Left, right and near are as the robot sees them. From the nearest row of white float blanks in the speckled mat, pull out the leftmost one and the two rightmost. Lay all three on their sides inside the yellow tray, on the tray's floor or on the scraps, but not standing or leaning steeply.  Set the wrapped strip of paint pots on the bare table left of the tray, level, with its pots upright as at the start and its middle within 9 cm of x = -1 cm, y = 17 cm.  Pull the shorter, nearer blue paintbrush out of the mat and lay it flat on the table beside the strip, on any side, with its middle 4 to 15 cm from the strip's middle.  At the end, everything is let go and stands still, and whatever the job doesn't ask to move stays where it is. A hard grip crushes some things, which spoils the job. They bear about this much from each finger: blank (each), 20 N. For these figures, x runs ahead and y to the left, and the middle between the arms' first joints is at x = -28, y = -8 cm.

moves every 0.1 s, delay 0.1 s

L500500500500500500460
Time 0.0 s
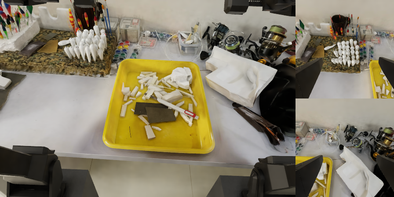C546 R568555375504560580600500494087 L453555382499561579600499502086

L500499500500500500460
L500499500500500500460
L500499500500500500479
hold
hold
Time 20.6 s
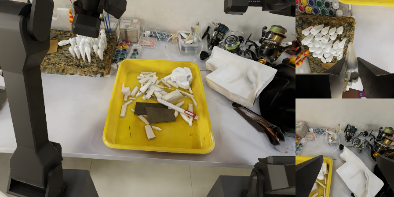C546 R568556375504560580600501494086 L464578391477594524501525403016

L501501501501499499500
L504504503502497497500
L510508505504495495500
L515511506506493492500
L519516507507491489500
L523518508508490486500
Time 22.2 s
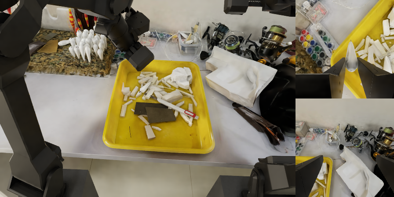C546 R568556375504560580600501494086 L494601393527582551568521430016

L520508488500495482500
L517506488499496485500
L513504490499497487500
L509503492499498491500
L506501495500499495500
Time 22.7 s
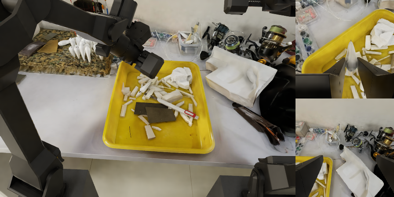C546 R568556375504560580600501494086 L502604388543573553577501437016

L502500498
hold
hold
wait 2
L500504500
L501508500
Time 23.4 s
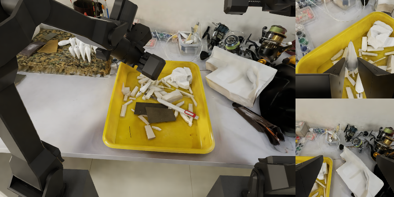C546 R568556375504560580600501494086 L503605387545572554577499437016

L500512499
L501513500
L501512501
L501512501
L500512500
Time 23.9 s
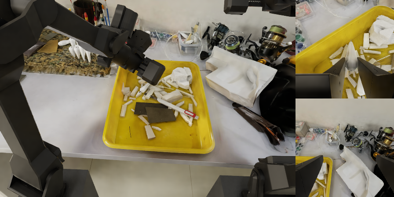C546 R568556375504560580600501494086 L503610387545571554577499437016

L499512500
L499511500
L500510500
L499507500
L500505500
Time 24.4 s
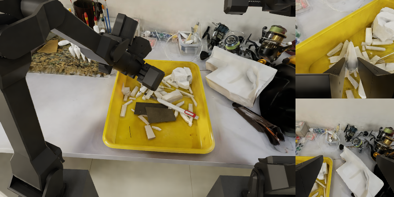C546 R568556375504560580600501494086 L503615387545571554577499437016

L500503500500500500514
L500501500500500500513
L500500499499500500506
hold
L500495500
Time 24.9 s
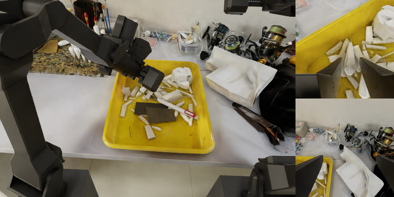C546 R568556375504560580600501494086 L503616387545572553577499437027

L500488500
L496474500503495500500
L494465500506491500500
L495477500505493500500
L498493499502497500500
